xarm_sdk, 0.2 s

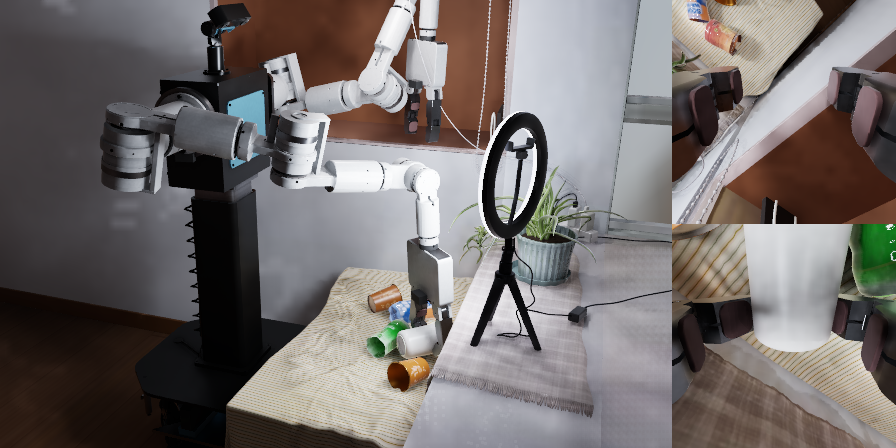R 634 -109 29, 6 6 -100, -65 76 0, 53. L 463 416 456, -2 -1 -100, -71 71 1, 102. Camera 935 -1682 943, -32 88 -34, 94 34 0
right.set_servo_cartesian([633.6, -109.3, 28.6, 179.9, 4.9, -139.5])
right.set_gripper_position(442)
left.set_servo_cartesian([462.8, 416.0, 455.7, 179.7, -1.2, -135.1])
left.set_gripper_position(850)

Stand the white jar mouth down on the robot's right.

right.set_servo_cartesian([634.3, -108.6, 29.0, 180.0, 5.0, -139.0])
right.set_gripper_position(254)
left.set_servo_cartesian([462.9, 415.9, 455.7, 179.8, -1.2, -135.1])
